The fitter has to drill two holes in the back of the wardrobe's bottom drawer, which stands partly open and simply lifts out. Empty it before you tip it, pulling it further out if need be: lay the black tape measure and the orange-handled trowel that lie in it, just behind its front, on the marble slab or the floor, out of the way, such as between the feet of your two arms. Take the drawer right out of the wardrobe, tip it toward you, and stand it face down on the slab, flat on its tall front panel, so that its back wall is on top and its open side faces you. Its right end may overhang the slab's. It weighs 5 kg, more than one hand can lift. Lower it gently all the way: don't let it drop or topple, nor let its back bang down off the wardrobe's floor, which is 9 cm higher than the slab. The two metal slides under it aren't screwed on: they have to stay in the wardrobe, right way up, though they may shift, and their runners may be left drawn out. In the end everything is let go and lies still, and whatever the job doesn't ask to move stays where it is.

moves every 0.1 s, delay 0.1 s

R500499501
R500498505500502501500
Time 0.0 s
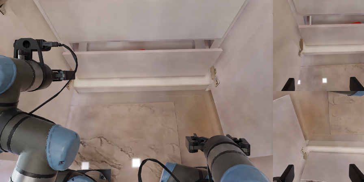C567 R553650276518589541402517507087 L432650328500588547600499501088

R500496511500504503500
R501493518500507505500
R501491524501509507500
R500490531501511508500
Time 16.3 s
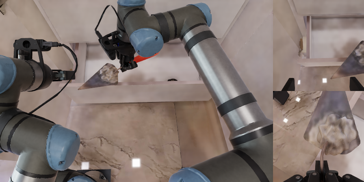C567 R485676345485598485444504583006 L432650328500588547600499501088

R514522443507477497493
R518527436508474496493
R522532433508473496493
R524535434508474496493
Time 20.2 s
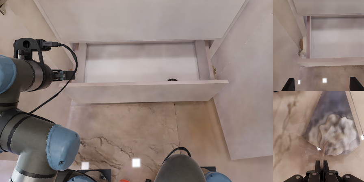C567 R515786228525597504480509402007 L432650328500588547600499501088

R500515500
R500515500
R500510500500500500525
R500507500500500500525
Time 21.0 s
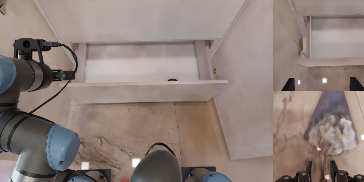C567 R515792228525597504480509402032 L432650328500588547600499501088

R503455509500502501500
R505449518500505501500
R510451534501509502507
R512458543501512502507
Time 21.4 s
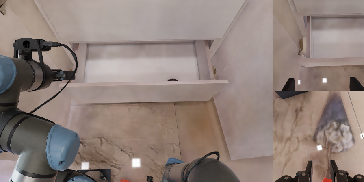C567 R516777232524597503476509403032 L432650328500588547600499501088

R516464550502514502512
R515463550502514502506
R516464550502514502511
R515463550501514503506
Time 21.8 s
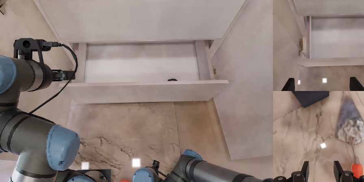C567 R520763249522598501460510409044 L432650328500588547600499501088

R515464550502514503510
R514463550502514503505
R515464550502514502509
R515463551501514502505
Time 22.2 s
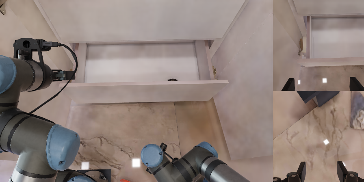C567 R525750267519598499444510418054 L432650328500588547600499501088

R515464550501514503509
R514463550502515503506
R515463550502515503510
R515463549502515502506
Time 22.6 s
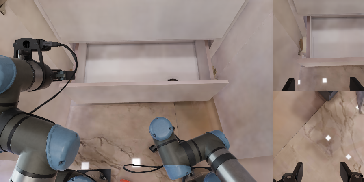C567 R530736286515599498430509429063 L432650328500588547600499501088

R515464549501514503510
R515464549501514503505
R515464550501514503510
R515464550502514502505
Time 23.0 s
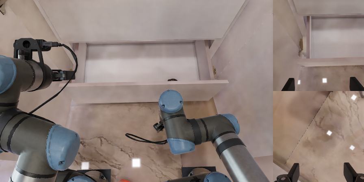C567 R534723304511599497418507443074 L432650328500588547600499501088

R515464550502514502510
R515464549502514502505
R516464550501515503508
R517464549501515503500
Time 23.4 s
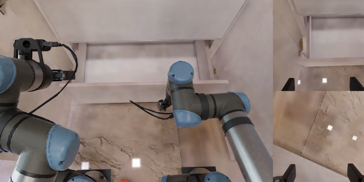C567 R539710322508600498409506458084 L432650328500588547600499501088

R519465549501517503500
R520465549502518503500
R521466549502519503500
R521466548502518503500
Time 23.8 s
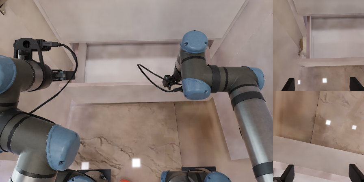C567 R545697340504600498402503479087 L432650328500588547600499501088

R518472539502515503500
R514478531501512503500
R507489516501507502500
R503495507
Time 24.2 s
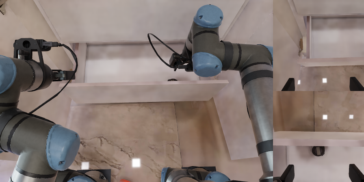C567 R550687354500600500400500496087 L432650328500588547600499501088

hold
hold
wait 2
R501509505498500500500
R502531515496500500500
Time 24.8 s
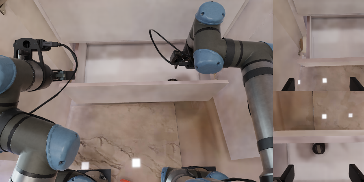C567 R550687355500600500400500498087 L432650328500588547600499501088

R503562528492500500500
R502591535489500500500
R501612533486500500500
R500620525485499500500
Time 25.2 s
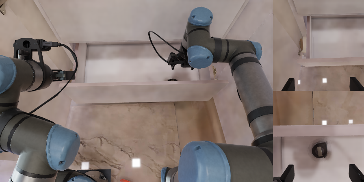C567 R551710364500599490400500498087 L432650328500588547600499501088

R499616514486499500500
R498597505489499500500
R498565500493500500500
R498530499497500500500
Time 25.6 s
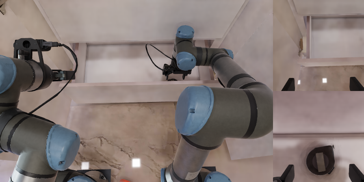C567 R551749369500597474400500498087 L432650328500588547600499501088

R499508499
hold
hold
hold
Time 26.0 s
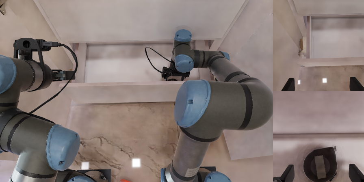C567 R550753369500596473400500498087 L432650328500588547600499501088

hold
R500505501
R500510501
R500514500
R500515499
R500515499
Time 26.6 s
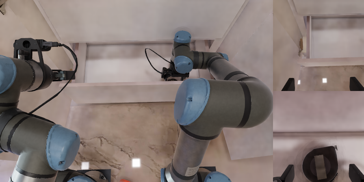C567 R550756369500596473400500498087 L432650328500588547600499501088

R501515499
R501515499
R501515500
R501512500
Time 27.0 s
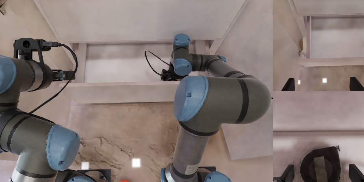C567 R550761369500596473400500498087 L432650328500588547600499501088

R501508500
R501504499499500500460
R501503499499500500460
R501495499499500500460
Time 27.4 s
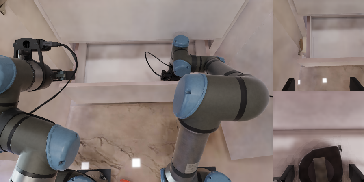C567 R550764369500596473400500498079 L432650328500588547600499501088

R501489500500500500460
R501473500500500500460
R501463501500500500460
R501447501500500500460
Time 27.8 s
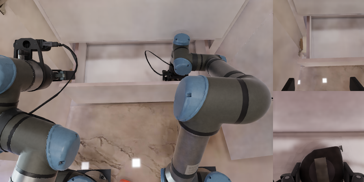C567 R550758369500596472400500497066 L432650328500588547600499501088

R501439501
R501432501
R501432501
R501433501
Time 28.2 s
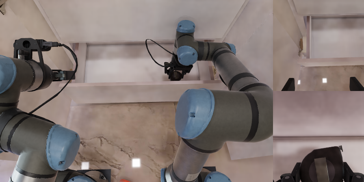C567 R550736369500596472400500497066 L432650328500588547600499501088

R501432501
R500433500
R500432498
R495437486500503500490
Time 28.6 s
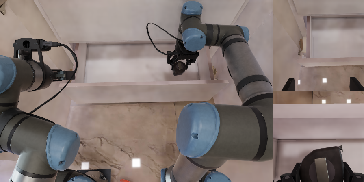C567 R550712369500596472400500497066 L432650328500588547600499501088

R491441474499505500490
R485451459498508500490
R484457453498509500490
R485469457498509500490
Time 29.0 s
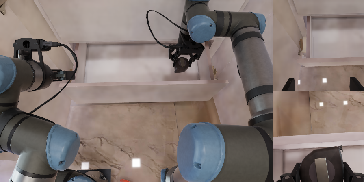C567 R547692359499596471400500504066 L432650328500588547600499501088

R488475465498507500490
R493487483499504500490
R497495492
hold
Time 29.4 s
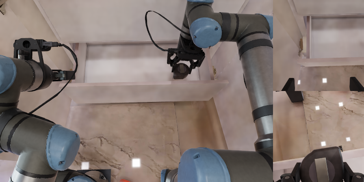C567 R544684348496595469401500512066 L432650328500588547600499501088

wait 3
R495502498
R481511493
R462523484501499498490
R443536471503499497490
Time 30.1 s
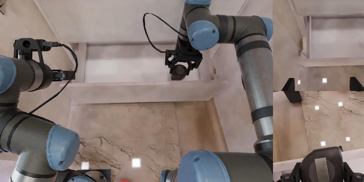C567 R540686346496595469401500512066 L432650328500588547600499501088

R429545457504499497490
R420553440504500497490
R418560424504500498490
R422565406505500498490
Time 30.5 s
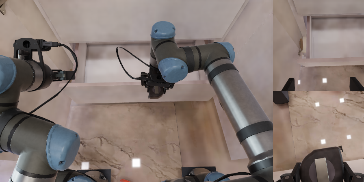C567 R516703328500597474401503512066 L432650328500588547600499501088

R432567392505500499490
R446566381505500499490
R464564375504500500490
R483560374504500501490
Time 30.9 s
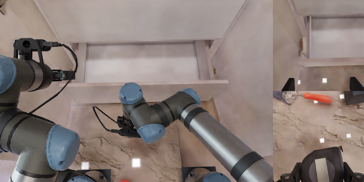C567 R495724294501598479401504512066 L432650328500588547600499501088

R500555380503500502490
R514548391
R522541406501500501490
R526532424
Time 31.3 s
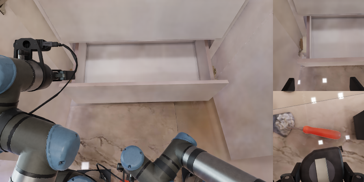C567 R496747246499599483401501512066 L432650328500588547600499501088

R524523445501500501490
R517514467
R507506486
R502502496
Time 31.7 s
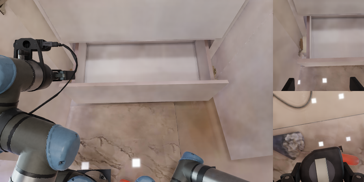C567 R504754227498599484401500512066 L432650328500588547600499501088

hold
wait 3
R498502500
R494507499499500501490
R488515496497500501490
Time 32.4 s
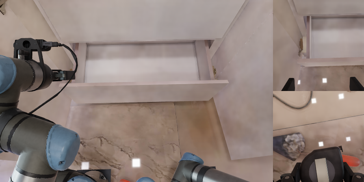C567 R504755227498599484401500512066 L432650328500588547600499501088

R484523494496500501490
R482531490495500500490
R481536488495500501490
R483541484495500501490
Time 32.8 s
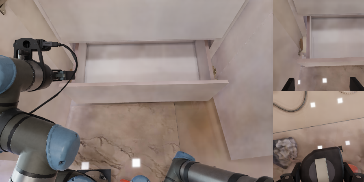C567 R498764224497598479401500512066 L432650328500588547600499501088

R487543482495500501490
R491543480495500500490
R495540480494500500490
R499535481495500500490
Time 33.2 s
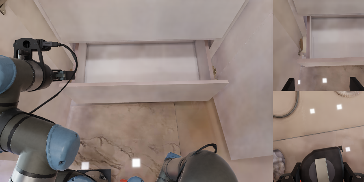C567 R494779217496596473401500512066 L432650328500588547600499501088

R502527484496500500490
R502517490
R501508496
R500502499
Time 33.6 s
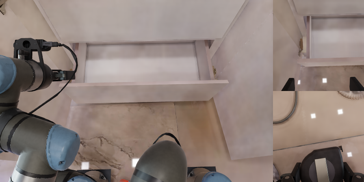C567 R495788212497595469401500512066 L432650328500588547600499501088

hold
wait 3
R500506500
R500511500
R500515500
